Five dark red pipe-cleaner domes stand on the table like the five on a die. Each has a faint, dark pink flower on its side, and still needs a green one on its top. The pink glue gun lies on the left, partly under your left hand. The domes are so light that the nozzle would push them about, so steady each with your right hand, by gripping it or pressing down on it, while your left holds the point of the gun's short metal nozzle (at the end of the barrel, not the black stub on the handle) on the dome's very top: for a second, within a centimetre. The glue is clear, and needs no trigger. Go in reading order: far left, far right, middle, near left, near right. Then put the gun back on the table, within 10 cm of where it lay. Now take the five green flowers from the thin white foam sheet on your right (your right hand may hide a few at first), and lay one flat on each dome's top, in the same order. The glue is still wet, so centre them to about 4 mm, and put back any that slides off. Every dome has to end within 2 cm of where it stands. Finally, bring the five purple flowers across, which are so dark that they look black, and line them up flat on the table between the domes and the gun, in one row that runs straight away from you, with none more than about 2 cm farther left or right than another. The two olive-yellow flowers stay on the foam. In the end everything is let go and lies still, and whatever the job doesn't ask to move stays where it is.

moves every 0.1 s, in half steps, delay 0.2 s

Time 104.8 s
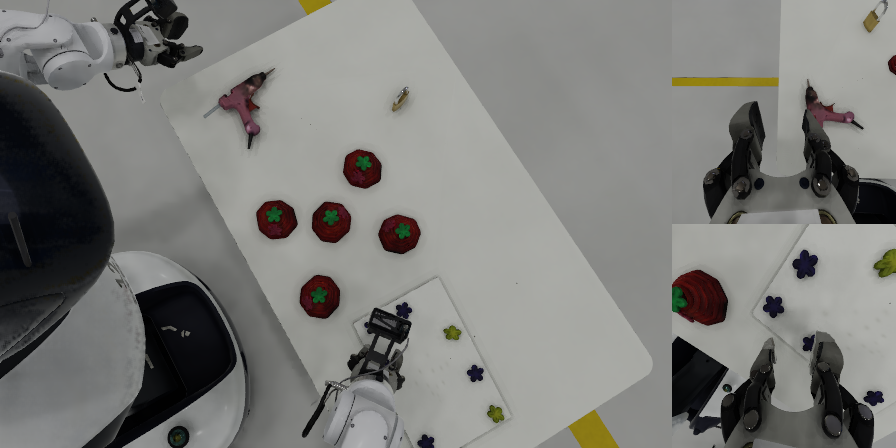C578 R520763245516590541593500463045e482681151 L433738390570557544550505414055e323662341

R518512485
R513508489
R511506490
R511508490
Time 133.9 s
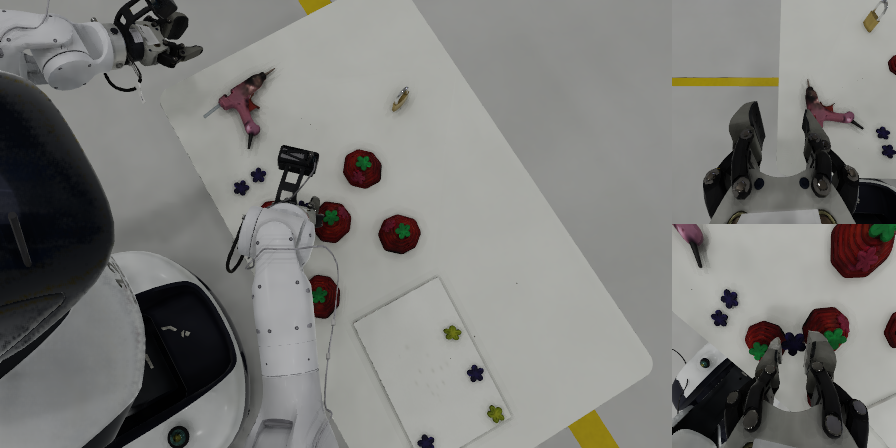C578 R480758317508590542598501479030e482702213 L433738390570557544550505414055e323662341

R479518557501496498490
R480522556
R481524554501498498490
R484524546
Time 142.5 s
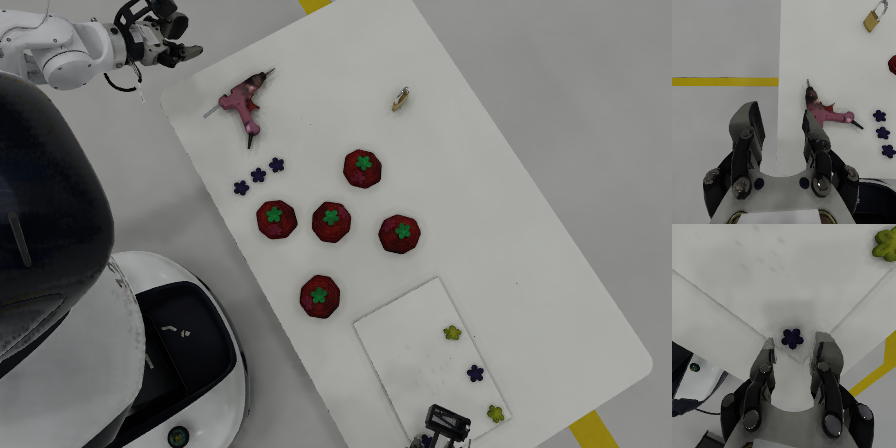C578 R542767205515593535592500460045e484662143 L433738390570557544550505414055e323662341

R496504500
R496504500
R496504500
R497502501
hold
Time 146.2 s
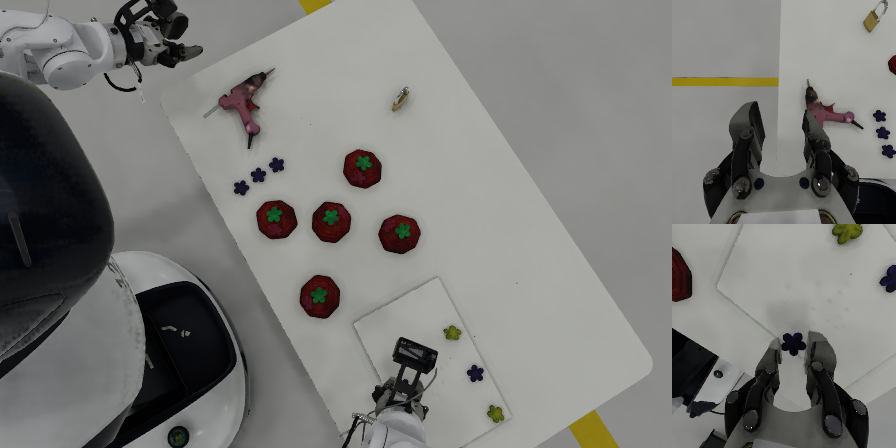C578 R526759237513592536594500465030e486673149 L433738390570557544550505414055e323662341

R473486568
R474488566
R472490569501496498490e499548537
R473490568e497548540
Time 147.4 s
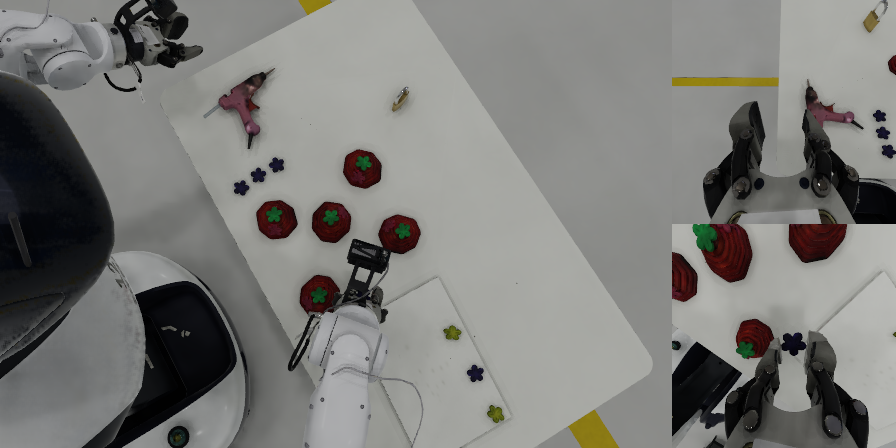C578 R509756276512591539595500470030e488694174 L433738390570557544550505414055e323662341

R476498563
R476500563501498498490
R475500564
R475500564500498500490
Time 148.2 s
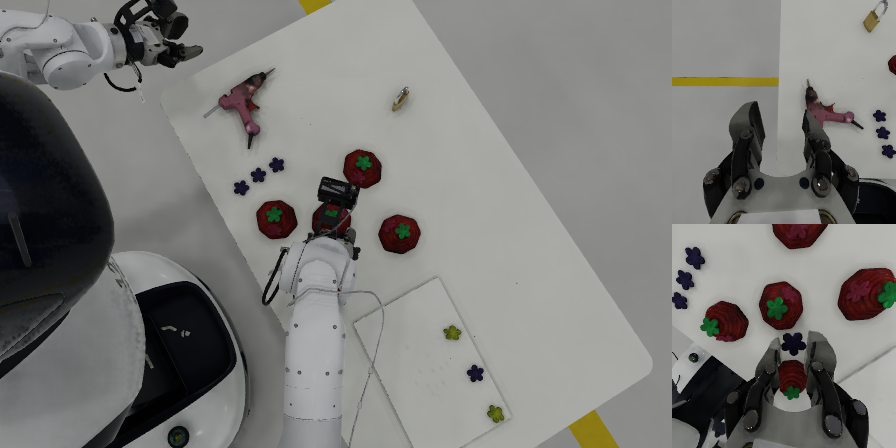C578 R496756303510591541597501474030e487701199 L433738390570557544550505414055e323662341

R476500563500496500490
R476502563
R476504563501498498490e496488561
R475504564e493486561
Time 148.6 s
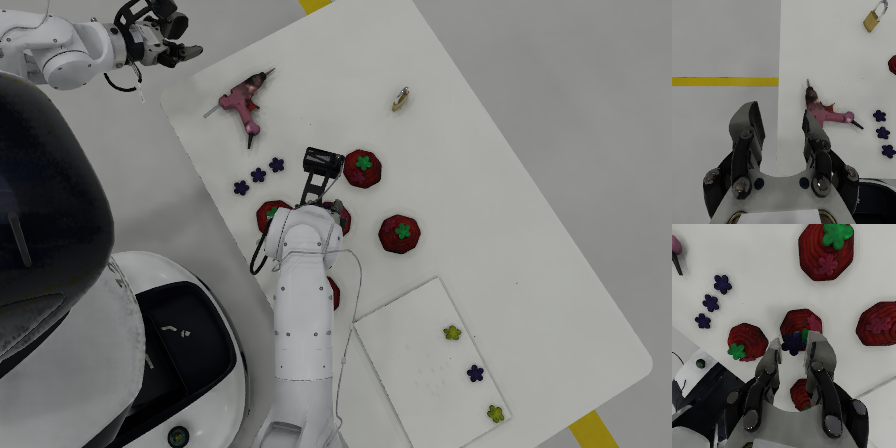C578 R490756316509591541597501476030e484701211 L433738390570557544550505414055e323662341

R479508562499498497490
R476510563
R478518559500498500490
R478524559
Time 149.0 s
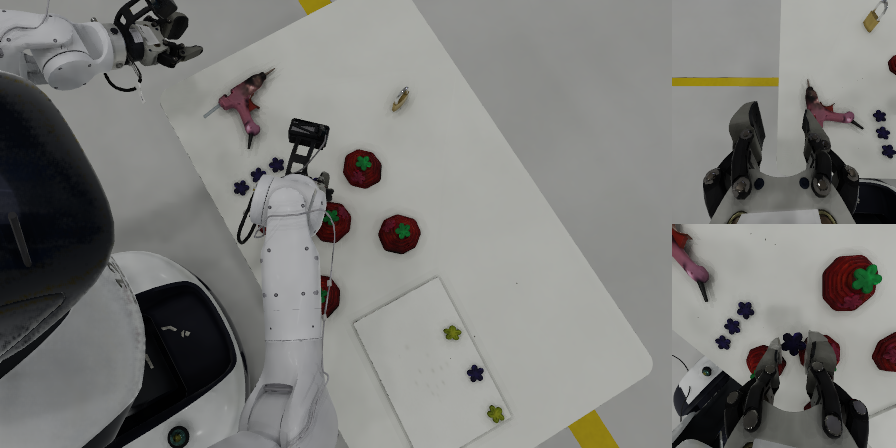C578 R484757329509590542598500478030e481699224 L433738390570557544550505414055e323662341

R482532552500498500490
R485534544
R493528526
R495524520
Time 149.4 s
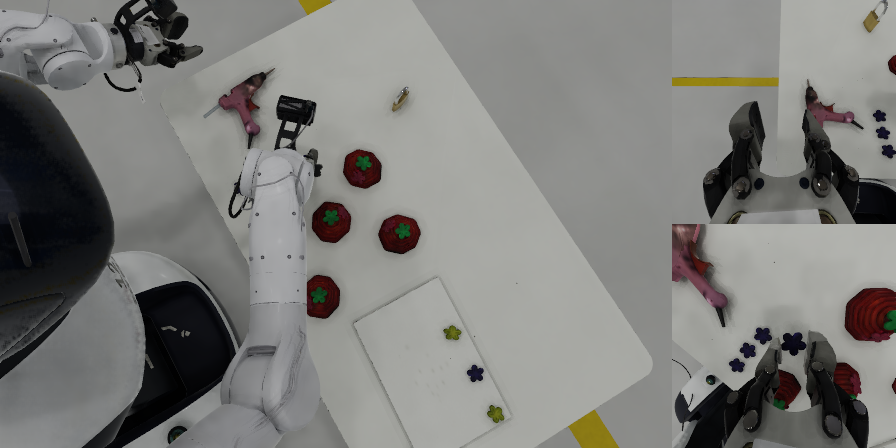C578 R479763341508590543598501480030e475697235 L433738390570557544550505414055e323662341

R496522518499498497490
R494520517
R499518513
R500510507
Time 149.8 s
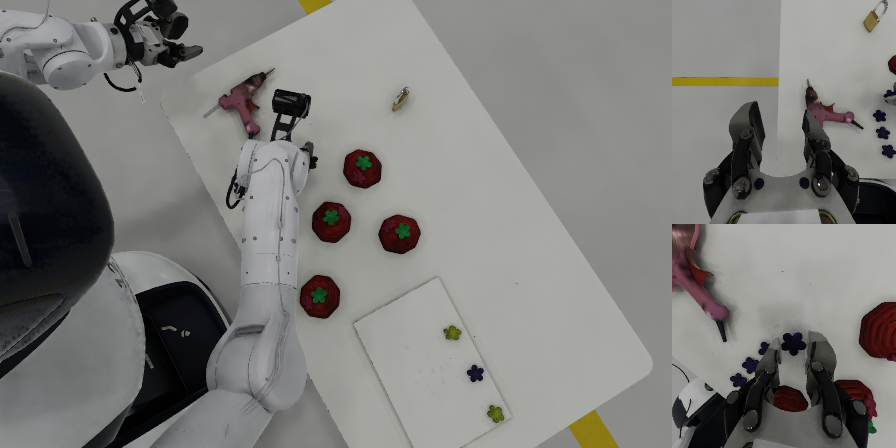C578 R477767345508590543598500481030e471695241 L433738390570557544550505414055e323662341

R502510504
R501510505
R502512504
R502512504
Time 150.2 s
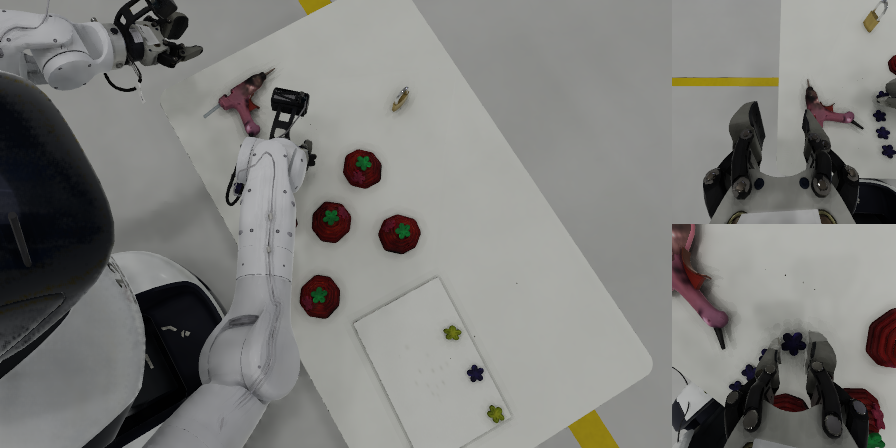C578 R477770347508590543598500481030e469694244 L433738390570557544550505414055e323662341

R502512501
R502510501
R503506499500502500514
R500502500499500502510
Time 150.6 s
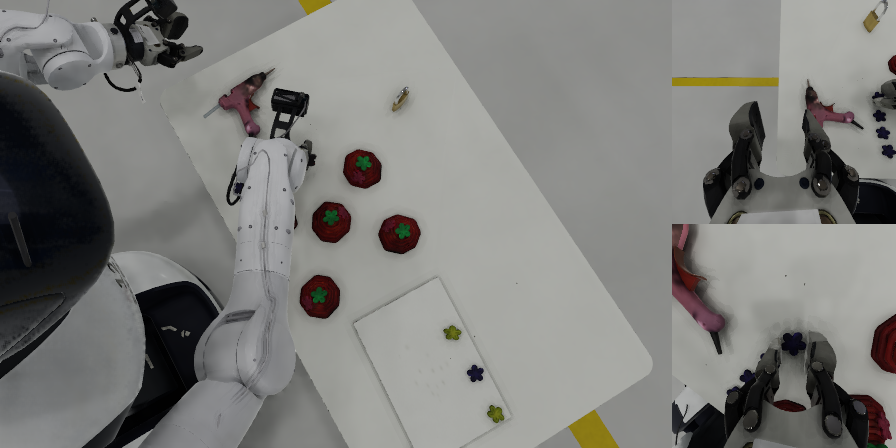C578 R477772347509590543598500481030e467693245 L433738390570557544550505414055e323662341

R500500500499500502506
hold
hold
hold
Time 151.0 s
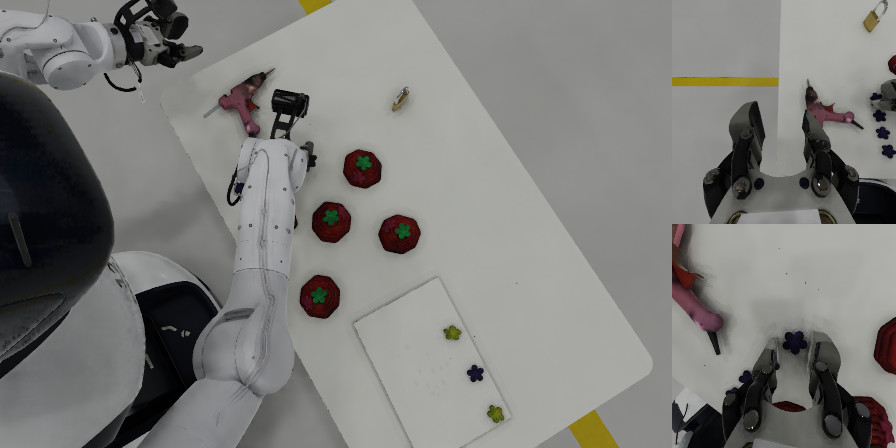C578 R476772347508590542598500481039e467693245 L433738390570557544550505414055e323662341

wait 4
R500486500
R500472500
R519466481
R536470461503502499500
R542474451503504499507
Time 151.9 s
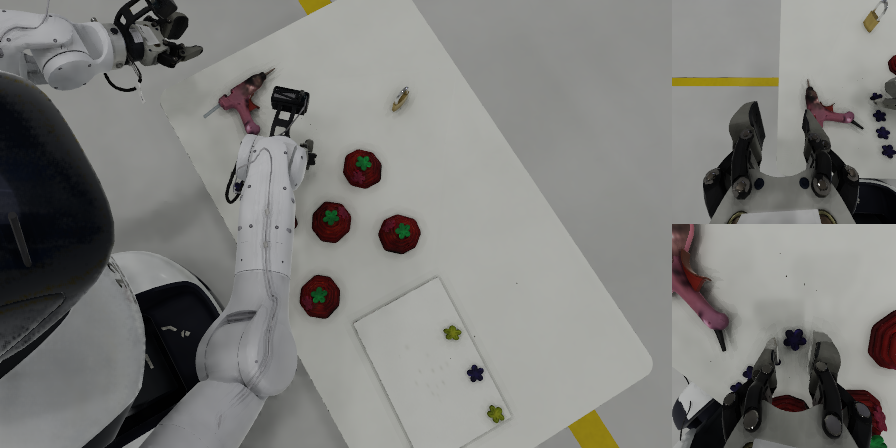C578 R478767346508590542598500481039e470694242 L433738390570557544550505414055e323662341

R534470453502502501507
R535470454502502501505
R539472451
R538476448500502500500
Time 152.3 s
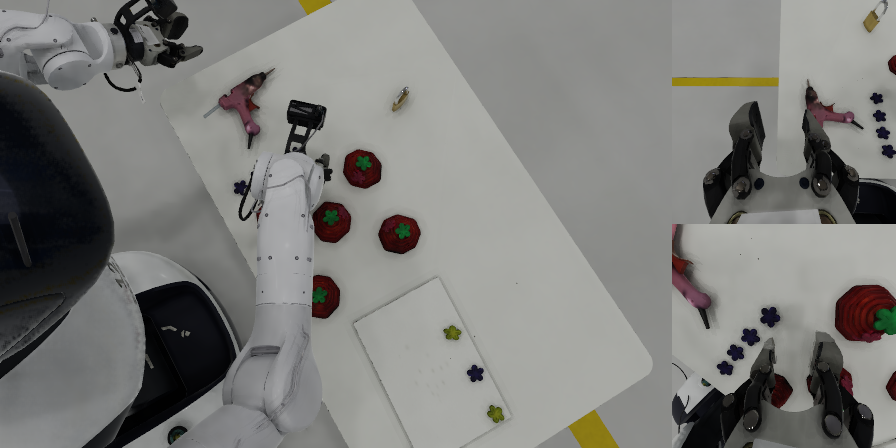C578 R486762335509590542598500478045e479697231 L433738390570557544550505414055e323662341

R540480450
R540484450501504498500
R541486448
R539490447
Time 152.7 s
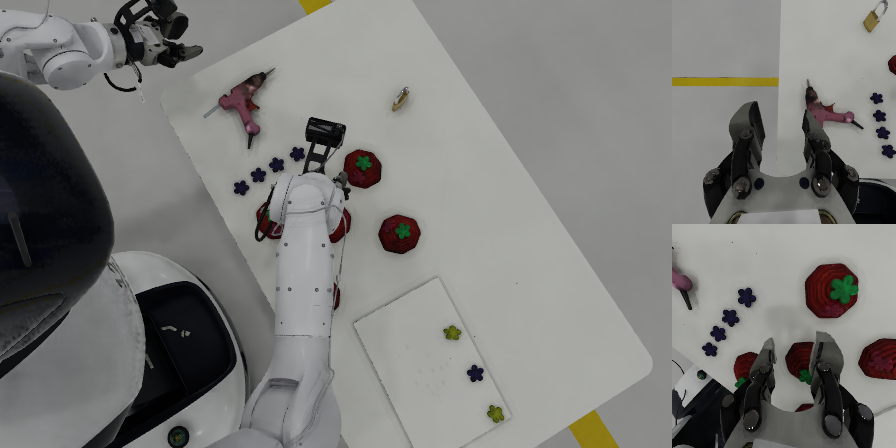C578 R496757323511590542597500476045e485698219 L433738390570557544550505414055e323662341

R542492446502502501500
R542496443
R542498443500504500500
R542500446
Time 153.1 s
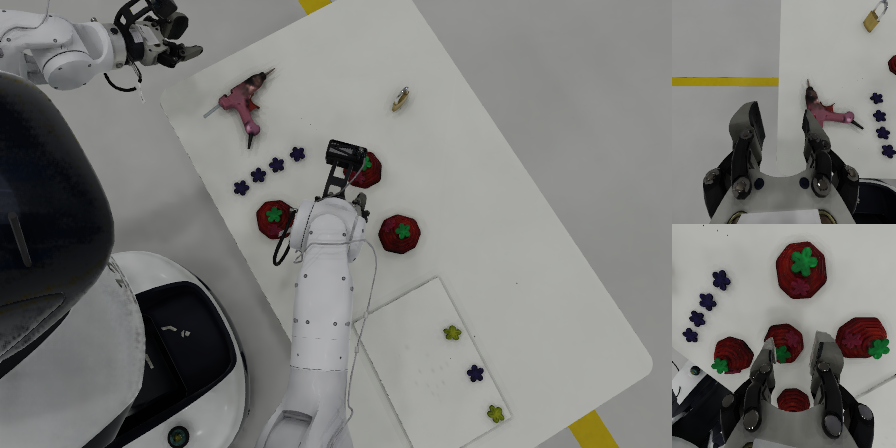C578 R504756314511590542597500475045e489698209 L433738390570557544550505414055e323662341

R542500446
R543500444500504500500
R543500444
R542500446
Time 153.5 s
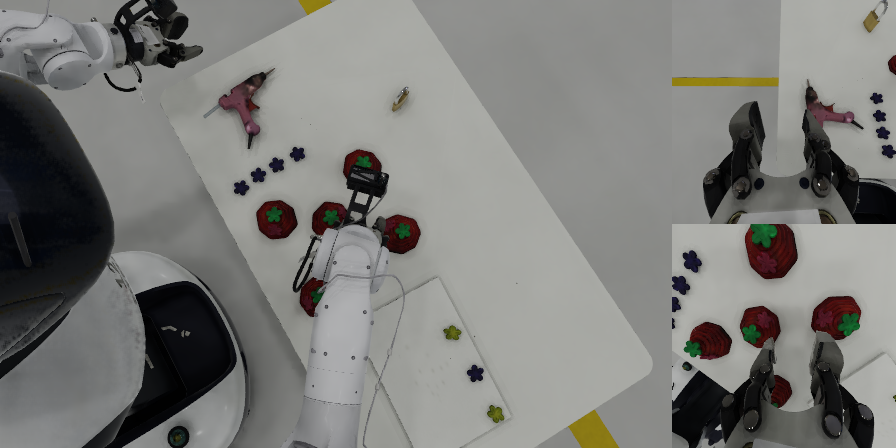C578 R514756301512590542596500472045e492697198 L433738390570557544550505414055e323662341

R544502443500504500500
R543502444
R541502445
R543500444500504500500
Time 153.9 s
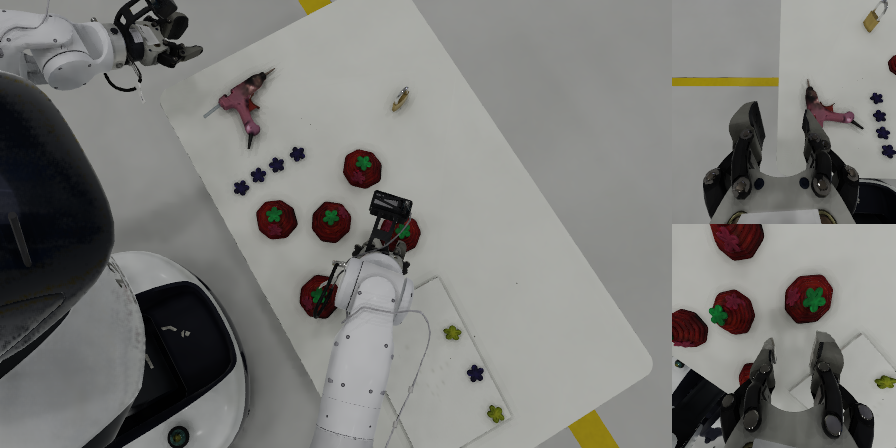C578 R523756290513590542595500470045e493694189 L433738390570557544550505414055e323662341

R544500443
R543502444
R544504443500504500500
R544508443e492494467
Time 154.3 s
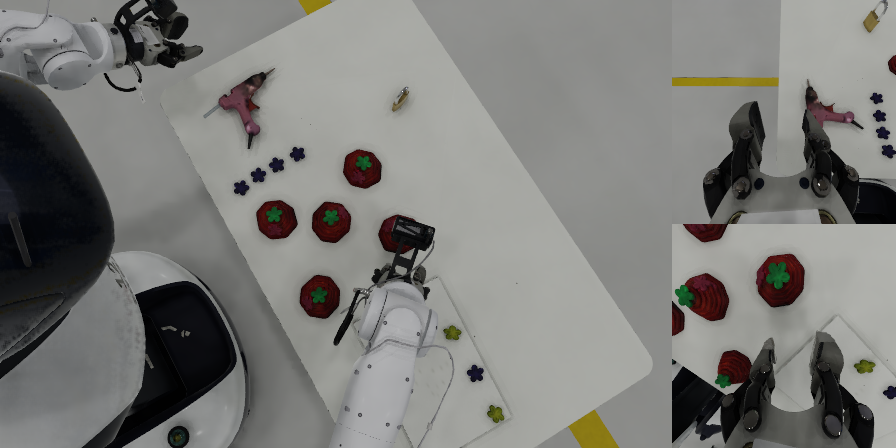C578 R532756279513590542595501468045e493692181 L433738390570557544550505414055e323662341

R545510441498504499500e493496470
R544512443
R545512441500504500500
R544514440
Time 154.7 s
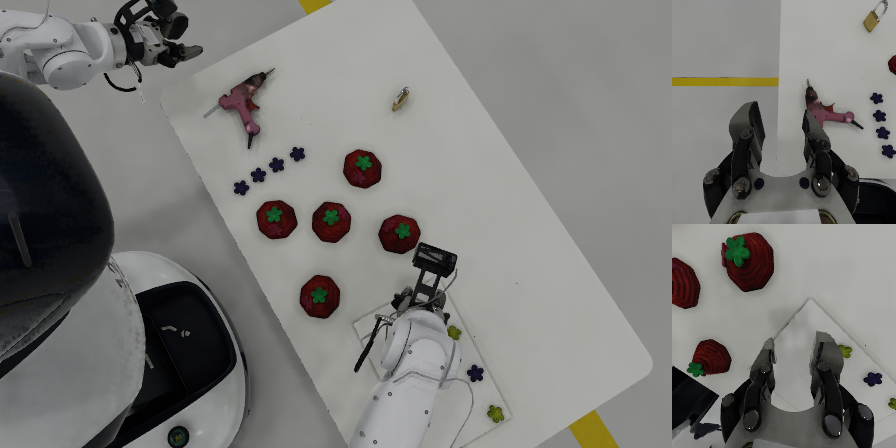C578 R541758268514590541594500466045e493690175 L433738390570557544550505414055e323662341

R544516440498504499500
R543520442
R542520443500504500500
R543522442
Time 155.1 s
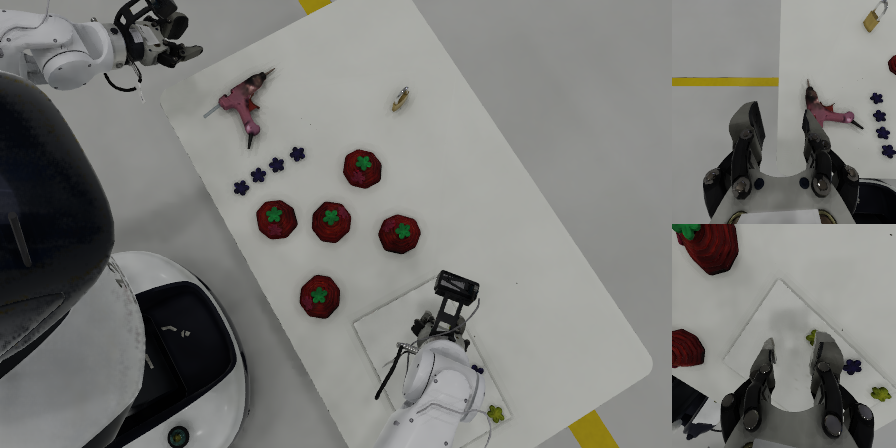C578 R549761258516590541593500464045e493688171 L433738390570557544550505414055e323662341

R543522442497504501500
R542520443
R539514451500504500500
R531510460
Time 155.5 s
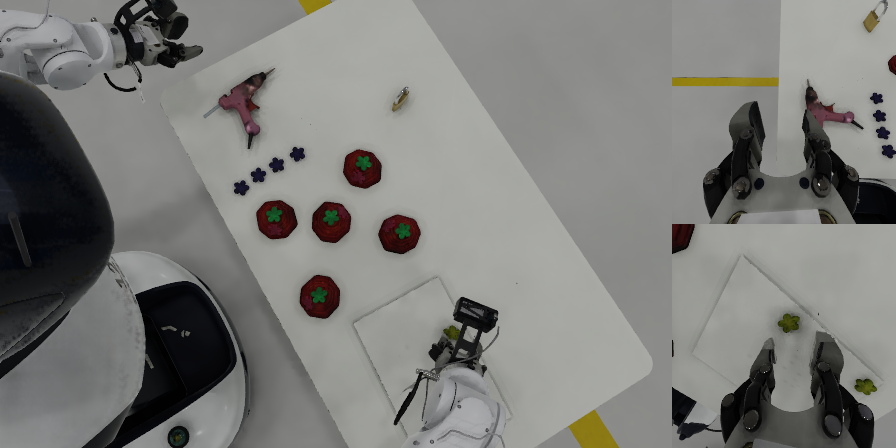C578 R557765247516590541593501463045e493686170 L433738390570557544550505414055e323662341

R524510468
R521508473
R517506475498502499500
R514506481
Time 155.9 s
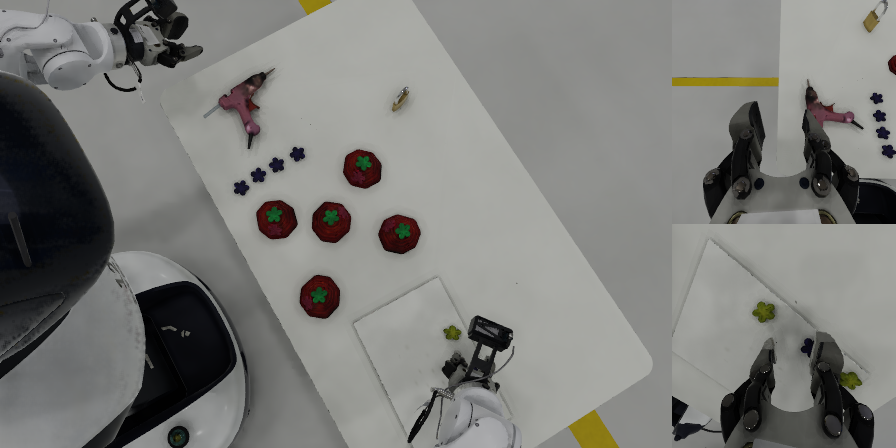C578 R562766242516590541592501462045e494686169 L433738390570557544550505414055e323662341

R512504484
R511504486
R510504487
R510504487
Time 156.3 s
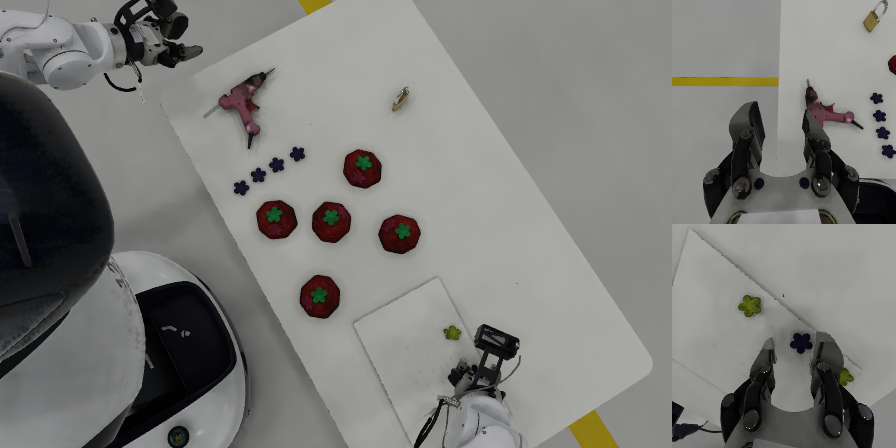C578 R564767239517590540592500461045e494685170 L433738390570557544550505414055e323662341

R507504488
R503504495
hold
hold
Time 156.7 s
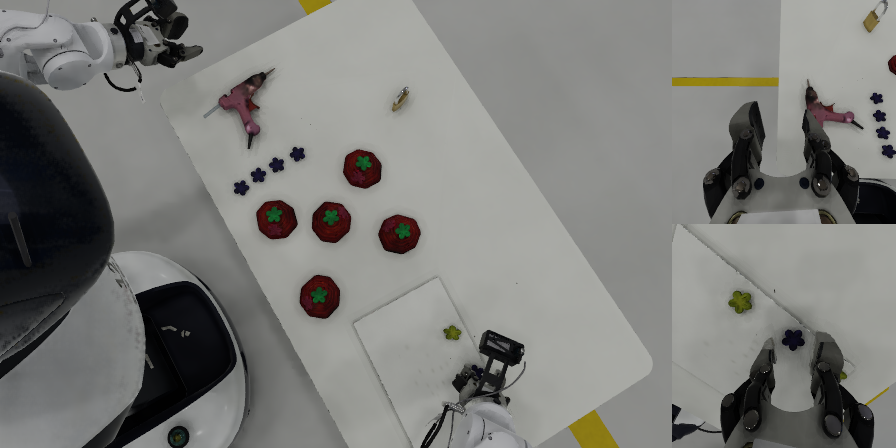C578 R566768237517590540592500460045e494685170 L433738390570557544550505414055e323662341

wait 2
R498506499
R500512500
R500516500
R499512502
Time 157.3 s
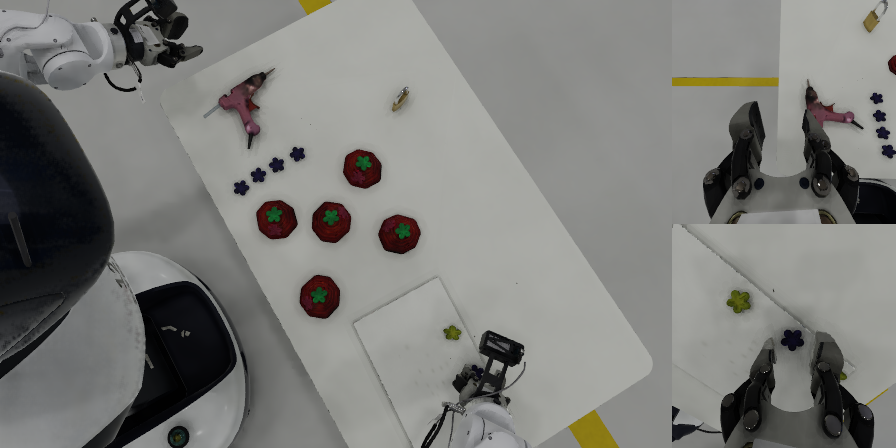C578 R566769237517590540592500461045e494685170 L433738390570557544550505414055e323662341

R498510499
R500512500
R498510499500500500473
R498504499500500500473
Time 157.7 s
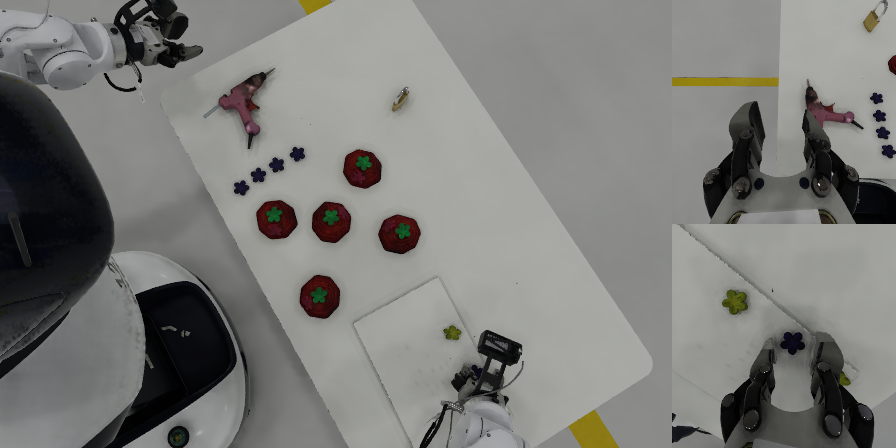C578 R566771237517590540592500461045e494686171 L433738390570557544550505414055e323662341

R497504501500500500482
R497504498499500502489
R497504498499500502489
R497504498500500500489
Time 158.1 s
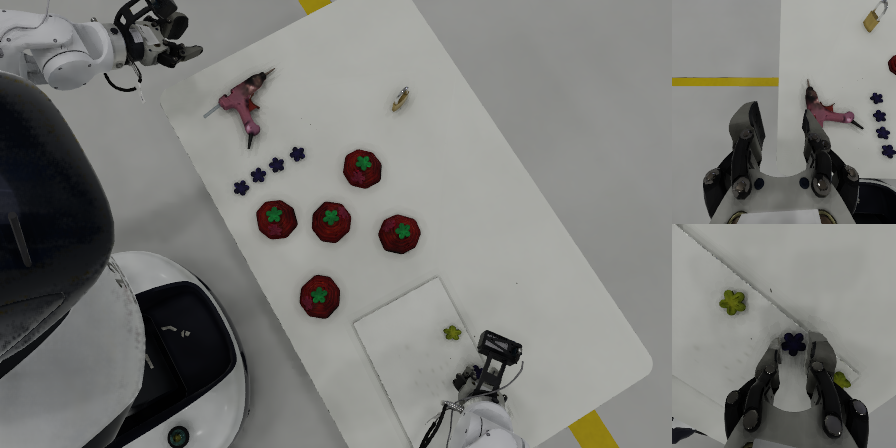C578 R566771237517590540592500461030e494686172 L433738390570557544550505414055e323662341

R497504498
R497504498
R497502498
R497502498
